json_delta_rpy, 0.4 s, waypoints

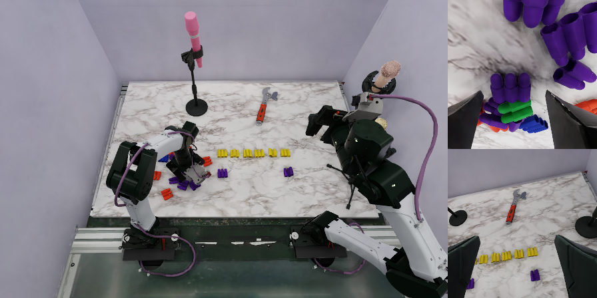R 242 -251 403, 99 -4 -15, -7 -98 -18, 87. L 286 209 20, -7 -5 -100, -71 71 2, 69. Camera -174 46 947, 51 -1 -86, -1 -100 0

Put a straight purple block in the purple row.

{"right": {"position": {"x": -0.1, "y": -0.1, "z": 0.2}, "rotation": {"roll": 0.0, "pitch": -0.1, "yaw": 0.0}}, "left": {"position": {"x": 1.3, "y": -1.2, "z": -3.7}, "rotation": {"roll": 0.0, "pitch": -0.1, "yaw": 0.0}, "grip": 0.80}}
